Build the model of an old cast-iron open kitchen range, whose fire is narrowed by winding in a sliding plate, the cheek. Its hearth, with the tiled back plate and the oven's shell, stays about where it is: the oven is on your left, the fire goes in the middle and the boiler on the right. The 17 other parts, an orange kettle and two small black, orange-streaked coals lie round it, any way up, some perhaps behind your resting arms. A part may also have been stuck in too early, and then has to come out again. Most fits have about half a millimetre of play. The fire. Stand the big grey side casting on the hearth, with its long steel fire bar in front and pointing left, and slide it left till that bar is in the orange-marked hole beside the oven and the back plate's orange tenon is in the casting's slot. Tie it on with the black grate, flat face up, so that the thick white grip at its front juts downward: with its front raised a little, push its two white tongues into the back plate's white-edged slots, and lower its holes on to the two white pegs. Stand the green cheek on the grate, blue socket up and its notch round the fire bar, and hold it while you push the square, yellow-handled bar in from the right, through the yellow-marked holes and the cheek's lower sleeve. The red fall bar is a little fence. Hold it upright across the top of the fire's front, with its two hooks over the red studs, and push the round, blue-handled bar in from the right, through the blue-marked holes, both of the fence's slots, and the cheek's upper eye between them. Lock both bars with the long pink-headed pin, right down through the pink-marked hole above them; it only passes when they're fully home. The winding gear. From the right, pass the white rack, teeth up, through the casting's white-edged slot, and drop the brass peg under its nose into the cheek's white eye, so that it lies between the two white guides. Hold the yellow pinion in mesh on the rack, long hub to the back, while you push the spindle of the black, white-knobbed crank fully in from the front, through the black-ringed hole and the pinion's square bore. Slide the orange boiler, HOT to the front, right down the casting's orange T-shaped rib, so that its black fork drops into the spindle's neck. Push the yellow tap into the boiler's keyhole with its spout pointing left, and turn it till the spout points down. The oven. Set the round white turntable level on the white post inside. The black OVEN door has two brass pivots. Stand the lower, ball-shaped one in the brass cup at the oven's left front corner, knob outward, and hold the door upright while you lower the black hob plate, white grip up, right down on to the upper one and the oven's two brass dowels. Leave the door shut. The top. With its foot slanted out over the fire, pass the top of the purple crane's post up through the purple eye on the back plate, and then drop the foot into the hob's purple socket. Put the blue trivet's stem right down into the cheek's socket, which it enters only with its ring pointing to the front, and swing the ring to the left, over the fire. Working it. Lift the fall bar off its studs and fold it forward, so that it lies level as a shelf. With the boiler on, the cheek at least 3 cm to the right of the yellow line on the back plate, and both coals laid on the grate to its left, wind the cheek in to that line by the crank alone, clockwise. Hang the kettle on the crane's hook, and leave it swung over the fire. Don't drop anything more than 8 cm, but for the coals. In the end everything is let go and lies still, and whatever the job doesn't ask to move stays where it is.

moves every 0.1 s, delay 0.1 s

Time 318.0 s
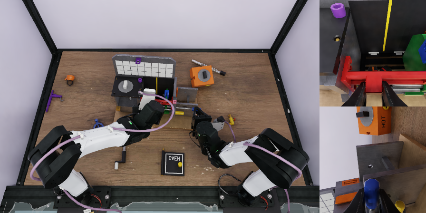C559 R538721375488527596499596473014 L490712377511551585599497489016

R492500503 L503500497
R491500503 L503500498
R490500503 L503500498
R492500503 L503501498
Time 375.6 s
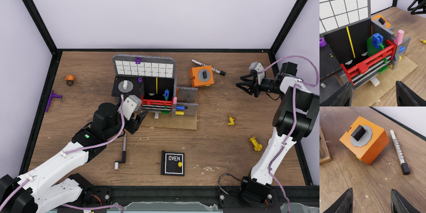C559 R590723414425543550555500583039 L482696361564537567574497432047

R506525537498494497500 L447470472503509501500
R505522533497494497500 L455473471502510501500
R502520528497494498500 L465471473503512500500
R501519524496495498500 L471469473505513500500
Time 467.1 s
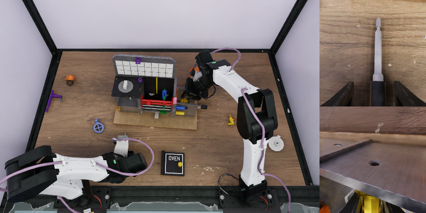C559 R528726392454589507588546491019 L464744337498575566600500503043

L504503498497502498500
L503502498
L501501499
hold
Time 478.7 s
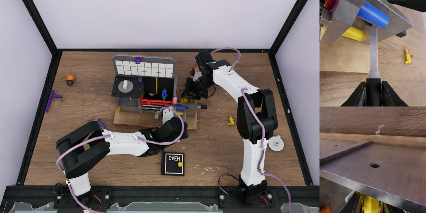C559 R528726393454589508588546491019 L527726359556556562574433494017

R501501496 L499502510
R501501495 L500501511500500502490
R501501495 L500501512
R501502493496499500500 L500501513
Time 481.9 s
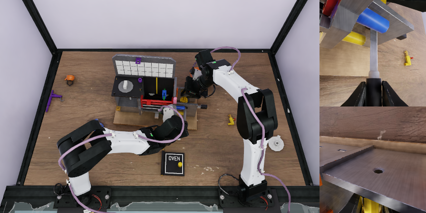C559 R528726394454588510588547492019 L527726361556555562574433494017

R501502494497500500500 L499499501
R504502495 L498499498
R506501496498502499500 L498499495
R507501497498502499500 L498498493
R509501499499503498500 L496498493500499500490
R511501501500504498500 L496498491
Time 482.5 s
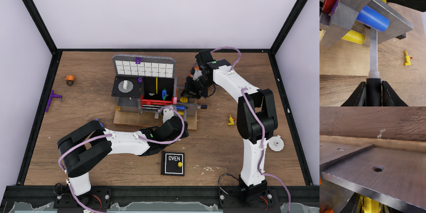C559 R528726394454588509588547492019 L527726360556555562573432494017

R511501502501504498500 L495498490500500500490
R510500503501503498500 L495498491
R509500505502503498500 L496497493
R508499507504503499500 L496497495
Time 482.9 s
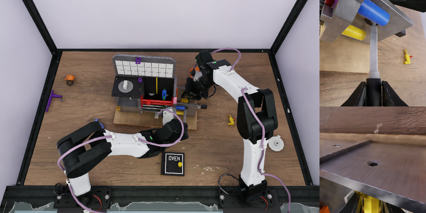C559 R528726392455589507588546489019 L527726359556554563573432493017

R507498508504502499500 L496496496
R507498508504502499500 L496496496
R507498508504502499500 L496497496
R507498508505502499500 L496497496
R506498508505502499500 L496497496
R506498508505502499500 L496497496
R506498508505502499500 L496497496
R506498509505502499500 L497497496
R506497510506502499500 L497497498
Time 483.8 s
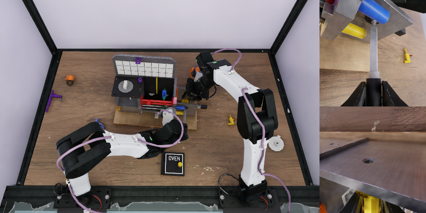C559 R529727391455589505588545488019 L527726358556554563573432493017

R505496512507502499500 L498498498
R505496512507502499500 L498501498
R505496512507502499500 L498501498
R505496512507502499500 L499501498
R505496512507502499500 L499501498
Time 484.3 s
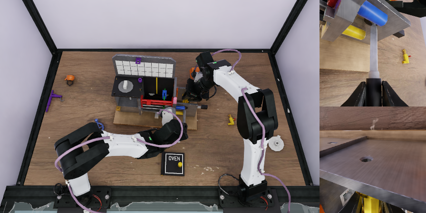C559 R529727391455589505588545487019 L527725358556554563573432493017

R505495512506501499500 L499501498
R505495511506501499500 L499500498
R505496510505501499500 L499500498
R504496510505501499500
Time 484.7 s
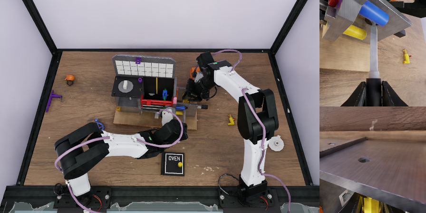C559 R529727391455589506588546487019 L526725358556554563573432494017

R503496510505501499500
R503496510505500499500
R503496510505501499500
R503496510505501499500
R503496510505501499500
R503496510505501499500
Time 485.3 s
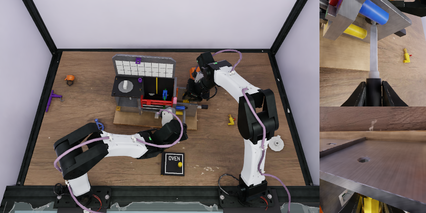C559 R530727391455589506588546487019 L526725358556554563573432494017

R503496510505500499500
R503496509505500499500
R502495508505500499500
R501496508504500499500
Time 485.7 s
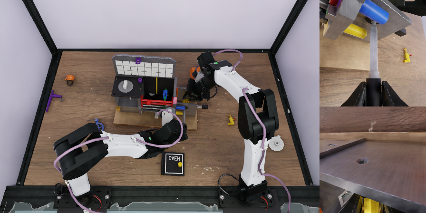C559 R530727391455589507588546487019 L526725358556555563573432494017

R500496507504500500500
R500496507504500500500
R500496507504500500500
R498497506503498500500 L501501501
R496498504502497500500 L502500501499500500490
R494499503501496500500 L502500501
R493500502500495500500 L502500502
R493500502500495500500 L502500502
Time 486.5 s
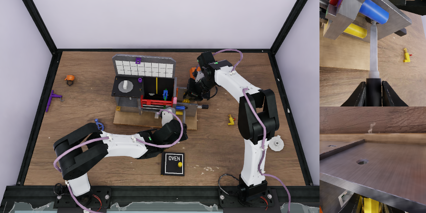C559 R530727391455589507588545487019 L526725358556555563573432494017

R493500503500495500500 L502500503
R493501504501496500500 L502500504
R493502504501496500500 L502500504
R493503505501496500500 L503500505
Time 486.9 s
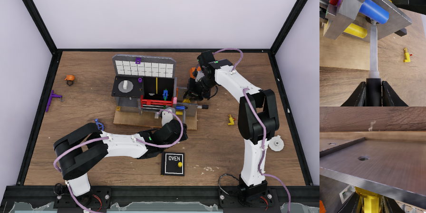C559 R530726391456589506589545487019 L526725357556555563574433494017

R493503505501496500500 L503500506
R493503505501496500500 L504500507
R493503505501496500500 L504500508
R493503505501497500500 L504500508
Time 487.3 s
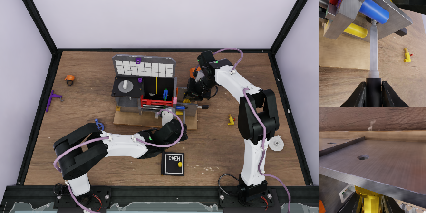C559 R530726391456590506589545487019 L526725357555555562574433494017

R494503505501497501500 L504500508
R495503503 L504500507
R495503503 L504500507
R495503503 L504501506
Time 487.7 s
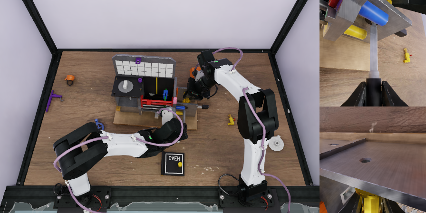C559 R530726392456589506589545488019 L526725358556555562574433494017

R495503503 L504501505
R495503503 L504501505
R494503503 L504501505
R494503503 L504501505
R495503503 L504501505
R496502502 L504501504
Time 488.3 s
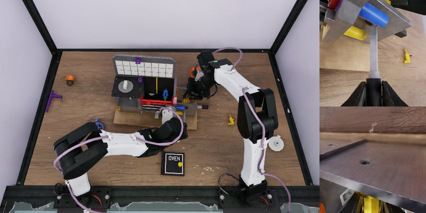C559 R530726392456590506589545488019 L526725359556556562574432495017

R496501502 L503502502
R496501501 L503501501
R496501501 L502500500
R496501501 L502500500
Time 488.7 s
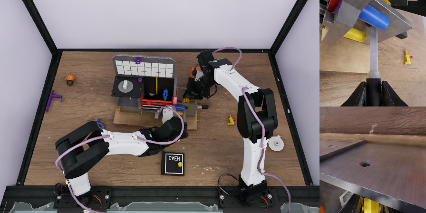C559 R530727392456590506589545489019 L527725359555556562574433495017

R496501501 L502500500
R496501501 L502500500
R496501501 L502500500
R496500500 L502500500
R497500500 L502500500
R497499499 L502499500
R497499499
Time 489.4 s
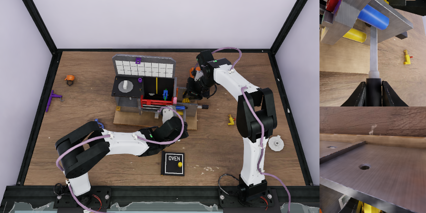C559 R530727393456590506589544489019 L527725360556555562573432495017

R497499499
R497499499
R497499499
R495499499
R494499500
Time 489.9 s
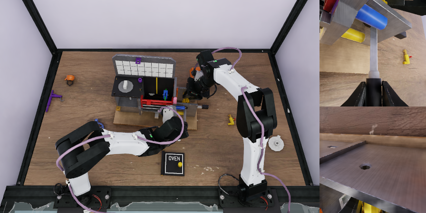C559 R530727393456589506589545489019 L527725360556555562573432494017

R494500500
R494500501
R495500501
R496500500
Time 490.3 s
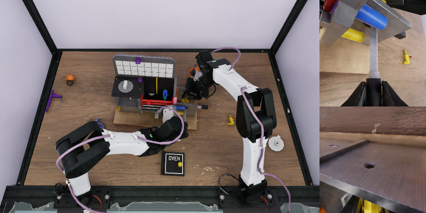C559 R529727392455589505589545490019 L527725360556555562573432494017

R497501499
R498501498
R498501497
R499501495
R499501495
R499501496
R499501496
R499501496
R499501496
R498501496
R499500496
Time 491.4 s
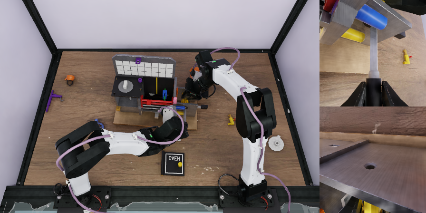C559 R529727392455589505589545491019 L527725360556555562573432494017

R499498497
R499498497
R499498497
R499498497
R499498497
R499498497
R499499497
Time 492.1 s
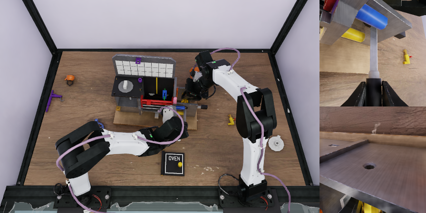C559 R529727392455589506589545491019 L527725360556555562573432494017

R499499497
R499499497
R499499497
R499499497
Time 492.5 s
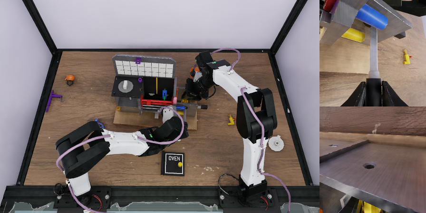C559 R529727392455589506589545491019 L527725360556555562573432494017

R499499497
R499499497
R499499498
R500499498
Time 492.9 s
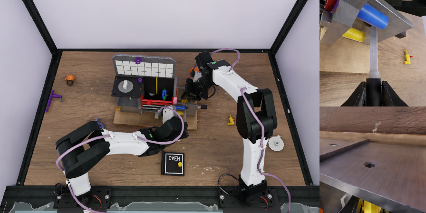C559 R528727392455589506589545490019 L527725359556556562574433494017

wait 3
R502498500500501499500 L500499501
R504498502501501498500 L500500502
R505498503 L500500504
R506498503 L500500506
R506498503 L500499508
R505498503 L501499509
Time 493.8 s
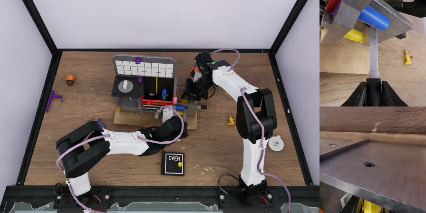C559 R528727392455589506589545490019 L527725360556555562573432494017

R505497504 L501500508
R506497504 L502500507
R506497505 L501500505
R505497505 L501499504
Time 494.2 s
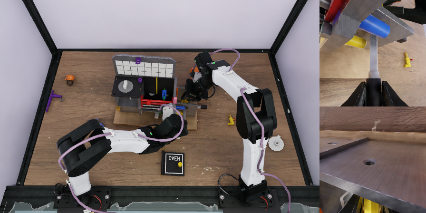C559 R528727391456589505589545490019 L527725362556555562573432495017

R505498505 L501500504
R505498506 L501500502
R505497506 L500500502
R505498506
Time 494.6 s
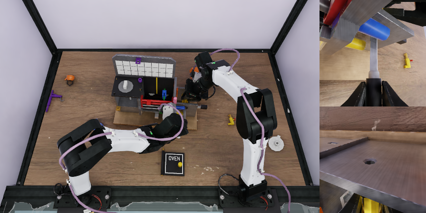C559 R528727391456590505589545490019 L527725363556555562573432494017

R505498506
R505498506
R506498506
R505497506
R505497506
R505497506
R505498506
R505497506
R505497506
R505497506
R505497506
R505497506
R505497506
R505497506
R505497506
R504498505
R502498504
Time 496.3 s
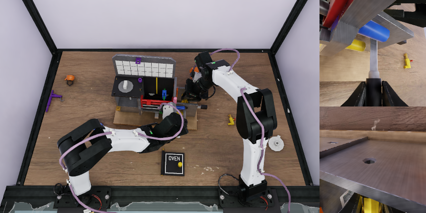C559 R529727391456590505589544490019 L527725363556555562573432494017

R502498504
R502499504
R500497503 L500500501
R499496502501501501500 L500500504500500499490
R499496502 L500500506
R499496502 L500500507
R499496502 L500500507
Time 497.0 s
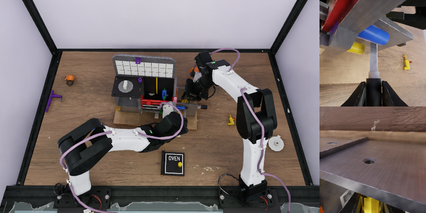C559 R529727391456590505589544490019 L527725364556555562573432494017

R499496502 L500500507
R499496502 L501500509
R498496500 L501500510
R497496499 L500499509
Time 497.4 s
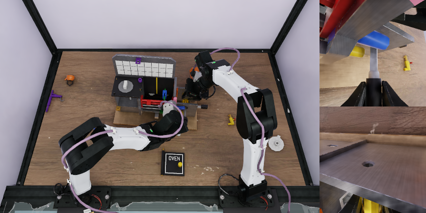C559 R529727392457590507590543490019 L528725366557555562573432493017

R497497498 L500500506
R498497497 L499500505
R498497496 L499500505
R498497496 L499500505
R498497496 L499499506
R498497496 L499500505
R498497496 L499500505
R498497496 L499500505
R498497497 L499499505
R499498497 L497499505499499496490
R499499497499499503500 L494499505499498494490
R500499497499499503500 L494499505499498491490
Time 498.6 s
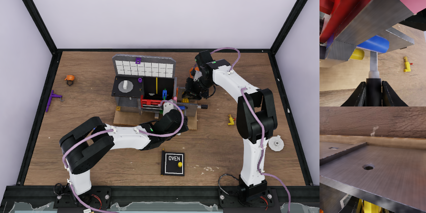C559 R529727393457590508589544490019 L528725366557555562573432493017

R499500496499498504500 L494499505499498488490
R498501495499498504500 L494499505498498487490
R498501494498498504500 L495499503498497486490
R498501493498498503500 L495499503498497492490
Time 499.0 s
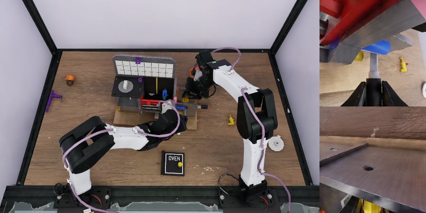C559 R529727393457590509589544490019 L527725367561551561568427492017

R498502493498498503500 L495499503499496497490
R498502493498498503500 L495499503499496502490
R498502493498498503500 L495499503499496505490
R498502493498498503500 L495499503499496508490
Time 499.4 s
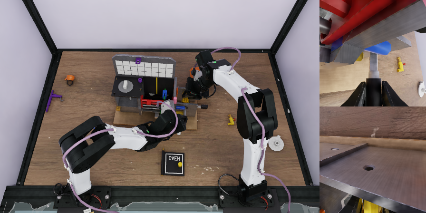C559 R529727393457590509589544490019 L527725367562549561566426492017

R498502493498498503500 L495500503500496510490
R498501493498498503500 L495500502500496511490
R498501492497498503500 L494500502501496512490
R498501492498498503500 L494500502501497508490
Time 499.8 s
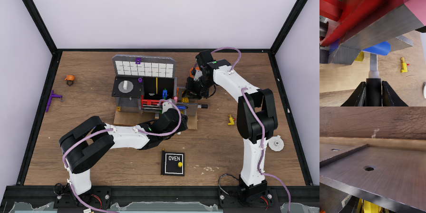C559 R529727394456589509589545490019 L528725367559553561571430494017

R498501493498498503500 L494500502501498503490
R498501493498498503500 L494500503501498498490
R498501493498498503500 L494500503501498495490
R498501493498498503500 L494500503501498496490
